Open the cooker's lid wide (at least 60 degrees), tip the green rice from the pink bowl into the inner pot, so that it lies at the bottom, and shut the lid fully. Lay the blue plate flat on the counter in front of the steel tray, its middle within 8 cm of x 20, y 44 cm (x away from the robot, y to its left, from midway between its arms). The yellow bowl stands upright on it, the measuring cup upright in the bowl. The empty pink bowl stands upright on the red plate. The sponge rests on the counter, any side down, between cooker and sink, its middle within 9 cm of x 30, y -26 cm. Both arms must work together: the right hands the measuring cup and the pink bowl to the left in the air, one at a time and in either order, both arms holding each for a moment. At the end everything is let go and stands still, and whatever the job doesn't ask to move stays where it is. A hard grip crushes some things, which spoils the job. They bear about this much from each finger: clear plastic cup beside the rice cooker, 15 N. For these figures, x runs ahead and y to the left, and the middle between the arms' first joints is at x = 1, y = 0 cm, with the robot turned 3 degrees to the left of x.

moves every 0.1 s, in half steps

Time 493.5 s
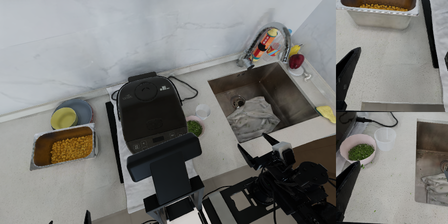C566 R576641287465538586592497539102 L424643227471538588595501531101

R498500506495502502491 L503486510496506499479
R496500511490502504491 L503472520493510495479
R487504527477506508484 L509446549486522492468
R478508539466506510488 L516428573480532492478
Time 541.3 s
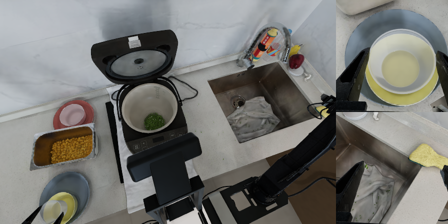C566 R682651331552556564578499438092 L394668228514552585598505480077

R563562488496468505500 L504550501
R563564488496466505500 L504542501
R563566487494466504500 L504534500
R563568487493466506505 L504522501
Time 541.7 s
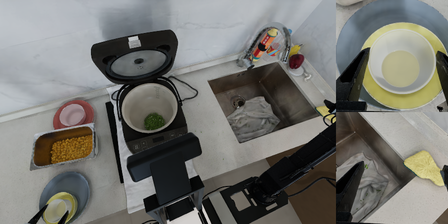C566 R693659331533557575592497461093 L394675228515552584598505480077

R563566487495466507505 L504516501
R562566486495468507500 L504508501
R561568488495468507500 L504504501
R558566489495468507500 L502502501501500498514
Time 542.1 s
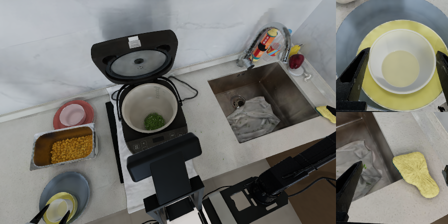C566 R703667330512560579599497487096 L394676228515551584598505480080

R556566488495468507500 L502502501501500498512
R542556487495478507500 L502502501499502497507
R530548488497486507500
R514534491497494507500
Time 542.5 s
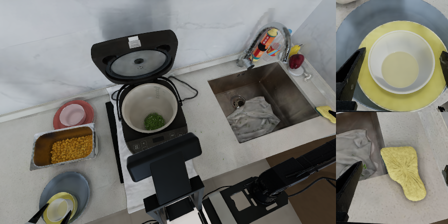C566 R710674330499561579600499502096 L394676228515551585598504480089

R507524494
R500514496
R499508497
R498504499
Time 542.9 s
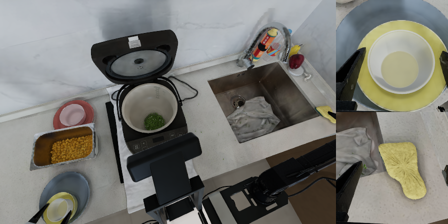C566 R711676329498562579600500502096 L394676228516551584598504479089

R498504499
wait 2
R499508504 L500492500
R499514508 L500482500
R500530517500498500495 L500458504497498501500
R497544525500496500495 L500436511
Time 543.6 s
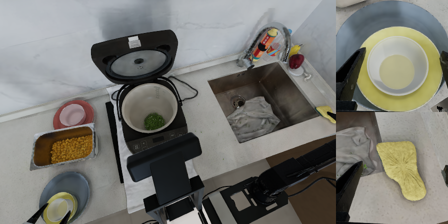C566 R711678330498562579600500503094 L395671229517552584598502479089

R493552529 L506414533490494503495
R493550527 L512404550483492500495
R497542525 L525392579490502509479
R496536522 L532390597499506508481
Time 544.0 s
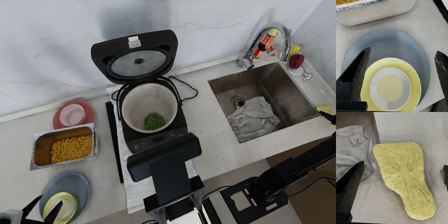C566 R711685334497562579600500503092 L397656238514558580599494487077

R498526516 L538392614511512511472
R497516512 L544394623520514510481
R499508508500498500460 L548394627524516510472
R498504506500498500460 L553398627526516506481
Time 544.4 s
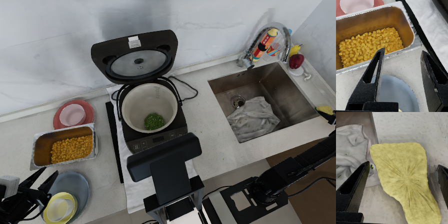C566 R711689336497562579600500504069 L405634263517551584598496483037

R498502506500500500460 L554398629528518500481
R497502503500500500475 L556398630531520497490
R496500505500500500486 L557406633535524493487
R496500505500500500486 L558418635536526486492
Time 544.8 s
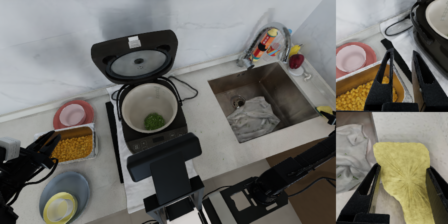C566 R711689336497562579600500504050 L415615289529532590595497470018

R497492503500498500486 L559426638536528484489
R497482503 L559426638539530483493
R494458498 L559426638539530483487
R490436494 L557426637539530483491
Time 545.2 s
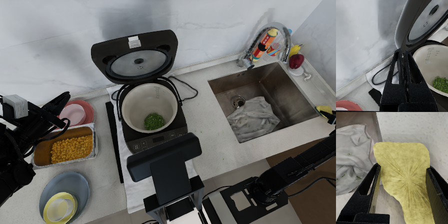C566 R709687336495562578600502504050 L426601315548504588588496452000

R478418485 L561432628536528484500
R473410476 L562440620533524487500
R476424480 L568456598523520490500
R483436489 L571466582516516491500
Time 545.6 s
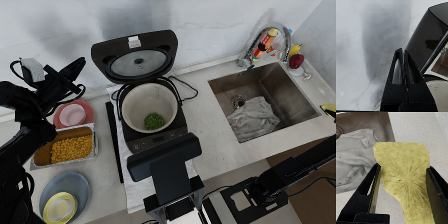C566 R704676333495562578600502504050 L438591337560484578579499439000

R491462494 L570474569511514494500
R497480497 L568480562509514495500
R501490496 L551486546506510496500
R503494497 L535490531503506497500
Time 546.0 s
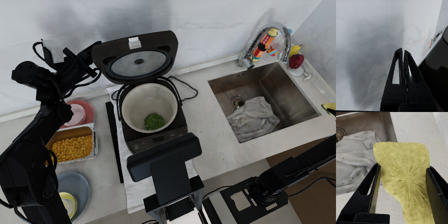C566 R703673332496562578600501505050 L449588348564478573575499434000

R503494497 L518492514
R503494497 L510496502
R503494497 L505500498
R503496497 L505500498
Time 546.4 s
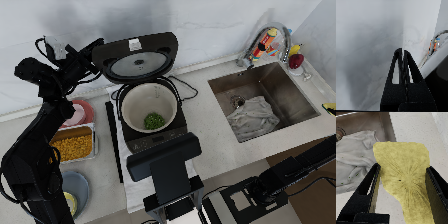C566 R703673332496562578600501504050 L450587349565478573575499433000

L505498498
L505498498
L505500498
hold
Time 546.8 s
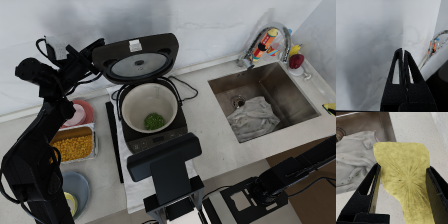C566 R703672332496562578600501504050 L450587349565478572574499433000

hold
hold
hold
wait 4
R478498502500502500490 L503498488497502503500
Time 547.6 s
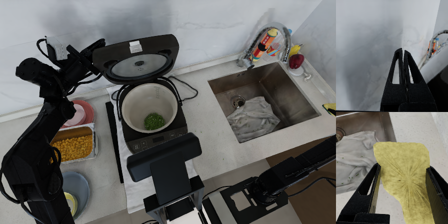C566 R703672332496562578600501504050 L451587349565478572574499433000

R454494501498504499490 L506498474493504506500
R403486505497506501490 L513496445486506514500
R363474514496504499490 L518492423482508519500
R330468521496504499490 L524494406478506522500
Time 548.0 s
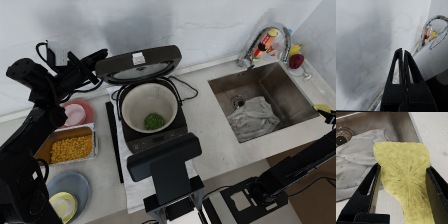C566 R687673331500564577600502498050 L454588338570493571571500429000

R318460520497504497490 L524504406476504523500
R310458517497504497490 L530526409471500525500
R310460517497504497490 L530536413470496527500
R314464514499502497490 L531546416468494526500
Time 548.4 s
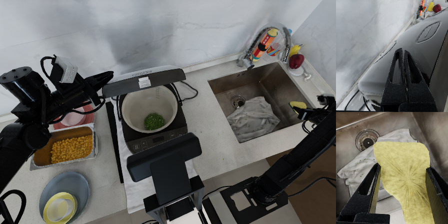C566 R654669332506567574600502490050 L460594321569519570572500430000

R318470509499500497490 L531550418469494524500
R320480499499502497490 L529560423468492526500
R317486494499500497490 L529568428468490526500
R314492491498500499490 L526576435471492525500
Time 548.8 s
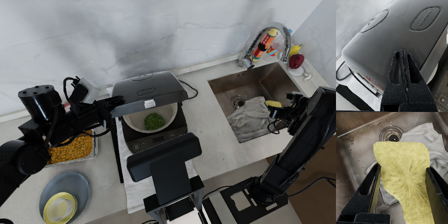C566 R627667332511569572599501484049 L464604309559542569576500435000

R315494489500500500490 L524582441472494521500
R312494490500496500490 L519588447473494519500
R311496487499494502490 L517592451475494520500
R315502484499496504490 L514594458476496516500
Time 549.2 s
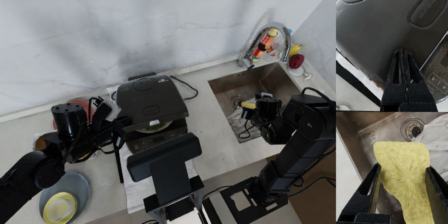C566 R594668329517570569597498477049 L469621298548561563579500439000

R314510482499496504490 L513588467480498513500
R330526479499492504490 L509582478484498513500
R346544475499490504490 L509580484485498511500
R377564468493488501490 L504568491489498506500
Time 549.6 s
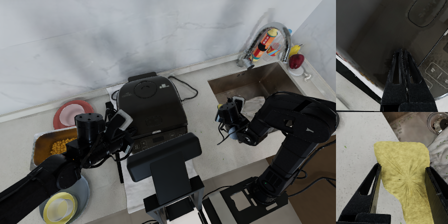C566 R566671327516569571597502477049 L471634294544569557579500439000

R405574469493492497490 L500558496493500506500
R422572473494494498490 L496542499
R433570473494496498490 L494532500
R459560479495496496490 L491510501
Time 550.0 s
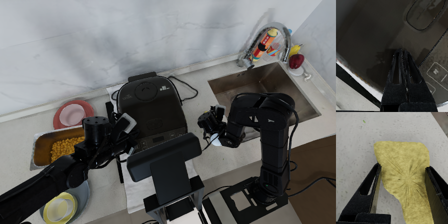C566 R553682323515570570598502478049 L472639294544570557579500439000

R475552486495496496490 L492500499
R492538493 L492482499495498502500
R496526494 L493462501
R498514495501498498533 L494458504
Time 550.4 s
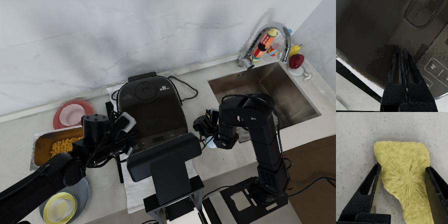C566 R551688322515571569598500479053 L472637293543573553579499438000

R499508497500498500533 L495460507
R500506496498500499523 L493478506
R501504496498500499505 L494490504
R500502496 L494496504
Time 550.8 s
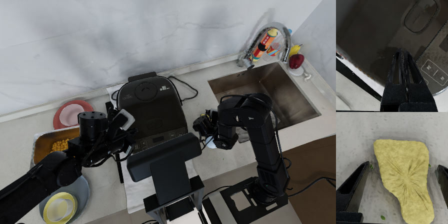C566 R551688322515571569598500479079 L472633293543572554579499438000

L494496504
L494496504
L494498504
L495498502
L496498500
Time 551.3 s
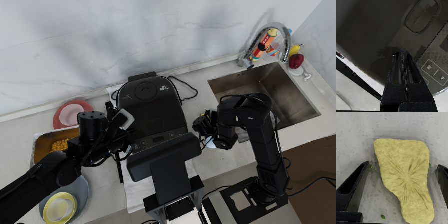C566 R551689322514571569598500479079 L471633293543572554579499439000

hold
hold
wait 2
R500490500 L490496492502496501520
R500478500 L483494484503494499520
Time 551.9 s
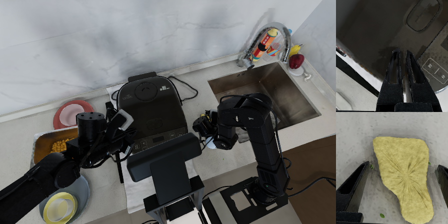C566 R551689321515572568598499479079 L470632292542572555580500440011

R501452503 L464484466505490498534
R500430506501502503500 L447480455506484496522
R508412507500506506509 L436474444509482495532
R516402509496508509509 L433474441508480497522
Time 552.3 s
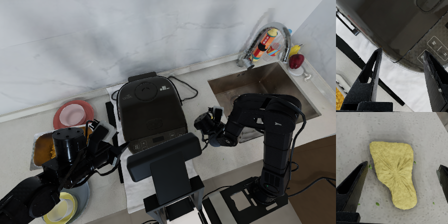C566 R554679319518575564598496478085 L460628284537569562586500449053

R525398508494508510507 L435476442508482497522
R529398509496510511500 L438476445508482497512
R524418510498510510500 L454482458506486496506
R517438511501508509500 L469488470503492497500
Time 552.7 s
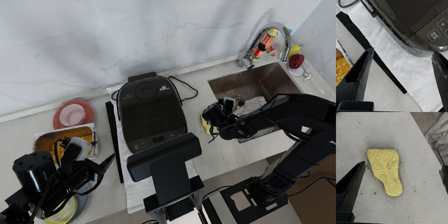C566 R558665319517579559597498474089 L450623275532564570591500458069

R510464508502504505500 L484496485
R504482506 L494502493
R500490504 L501504498
R500494504
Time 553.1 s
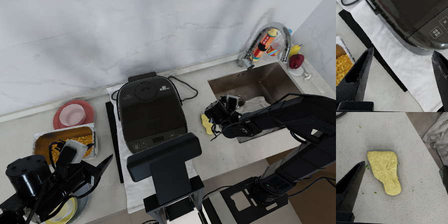C566 R559662319517579559596499473089 L448623274531564570591500459069

R500494504
R500496504
R500496504
hold
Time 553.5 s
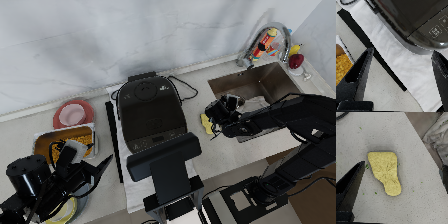C566 R559662320517579559596499473089 L448623274531564570591500459069

hold
hold
hold
hold
